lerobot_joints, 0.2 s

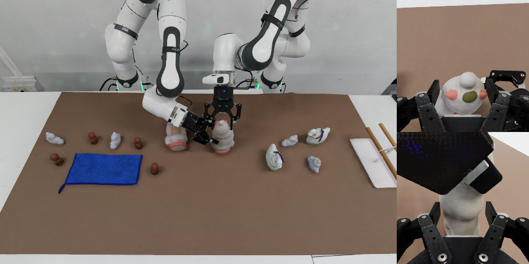R joints -74 -41 105 -130 137 115 -125, 489 68 110, 30 89 -34, 95 -32 -1, 69. L joints -15 -7 -29 -134 55 154 -82, 501 71 177, 67 -2 -74, -5 -100 -1, 70. Camera 1036 -40 875, -59 2 -80, 1 100 2
{"right_j1.pos": -74.1, "right_j2.pos": -40.6, "right_j3.pos": 105.4, "right_j4.pos": -129.8, "right_j5.pos": 137.2, "right_j6.pos": 115.0, "right_j7.pos": -124.5, "right_grip.pos": 78, "left_j1.pos": -15.3, "left_j2.pos": -6.5, "left_j3.pos": -29.5, "left_j4.pos": -133.5, "left_j5.pos": 55.2, "left_j6.pos": 153.6, "left_j7.pos": -81.5, "left_grip.pos": 80}

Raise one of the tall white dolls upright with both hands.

{"right_j1.pos": -73.9, "right_j2.pos": -40.5, "right_j3.pos": 105.0, "right_j4.pos": -130.0, "right_j5.pos": 137.2, "right_j6.pos": 114.9, "right_j7.pos": -125.0, "right_grip.pos": 95, "left_j1.pos": -15.2, "left_j2.pos": -6.5, "left_j3.pos": -30.2, "left_j4.pos": -133.3, "left_j5.pos": 55.9, "left_j6.pos": 154.3, "left_j7.pos": -82.7, "left_grip.pos": 95}
